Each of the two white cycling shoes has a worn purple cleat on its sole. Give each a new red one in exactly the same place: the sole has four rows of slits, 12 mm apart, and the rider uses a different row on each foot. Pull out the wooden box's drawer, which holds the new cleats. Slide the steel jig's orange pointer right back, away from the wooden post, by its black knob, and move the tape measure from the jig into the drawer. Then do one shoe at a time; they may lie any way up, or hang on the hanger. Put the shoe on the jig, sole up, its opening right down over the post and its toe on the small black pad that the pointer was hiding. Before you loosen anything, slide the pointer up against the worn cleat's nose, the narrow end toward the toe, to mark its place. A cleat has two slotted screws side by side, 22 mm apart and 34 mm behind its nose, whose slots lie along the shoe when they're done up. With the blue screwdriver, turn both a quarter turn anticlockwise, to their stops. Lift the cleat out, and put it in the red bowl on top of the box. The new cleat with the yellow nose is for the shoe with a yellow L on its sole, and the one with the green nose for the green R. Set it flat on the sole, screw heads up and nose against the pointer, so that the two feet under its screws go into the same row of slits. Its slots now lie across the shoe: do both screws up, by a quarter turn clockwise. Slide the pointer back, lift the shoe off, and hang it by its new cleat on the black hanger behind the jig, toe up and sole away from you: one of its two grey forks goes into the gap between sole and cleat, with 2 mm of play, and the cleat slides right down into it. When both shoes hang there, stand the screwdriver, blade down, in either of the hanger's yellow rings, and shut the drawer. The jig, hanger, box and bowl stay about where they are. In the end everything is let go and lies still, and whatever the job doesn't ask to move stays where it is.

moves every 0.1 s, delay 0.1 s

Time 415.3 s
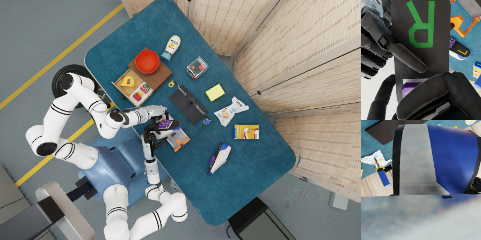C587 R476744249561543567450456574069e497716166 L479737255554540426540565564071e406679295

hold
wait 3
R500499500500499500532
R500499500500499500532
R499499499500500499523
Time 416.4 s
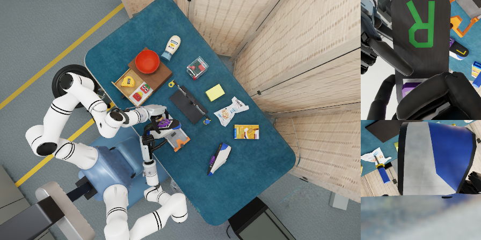C587 R473741245562541567449456574089e497716165 L479737256554541426540565565072e406679295

R494496484500498507500 L500508499507504501490
R500498482500496511500 L499516500513507502490
R506500482501495514500 L498521500516509503490
R511503485502494516500 L498522501516509503490
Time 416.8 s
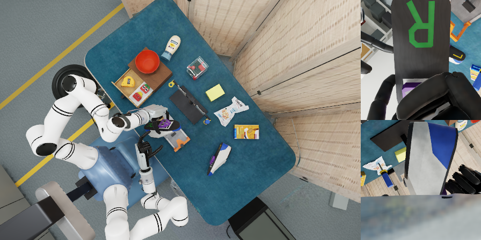C587 R469738238552548571452448571089e498716161 L479741256549550428543558569072e409678292

R514504486502495516500 L499521501516509503490
R515504485502495515500 L499521501517509503490
R514504486502495515500 L499521501517509503490
R515505486501496515500 L498522501516510504490
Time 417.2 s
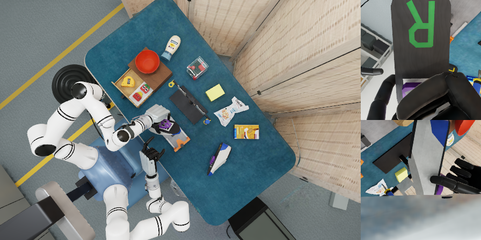C587 R473739233531556577461434564089e499714157 L479749256538567436551543575072e416679286

R515506487500497515500e502496480 L498521501516510504490
R515506488499498514500e502497478 L499521502517509503490
R516508490498501514500 L499521502517509503490
R516508490497502514500 L499521502517509503490
